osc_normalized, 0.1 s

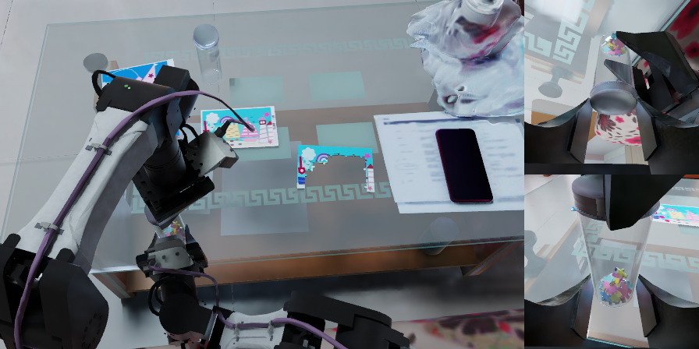R 329 197 27, 98 17 5, 17 -98 2, 51. L 336 202 123, -1 -1 -100, -87 -50 1, 53. Camera 12 49 794, 49 -3 -87, -7 -100 -1

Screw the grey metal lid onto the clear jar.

[0.000, 0.000, 0.000, 0.000, 0.000, 0.000, 0.82, 0.000, 0.000, 0.000, 0.002, 0.000, -0.093, 0.73]
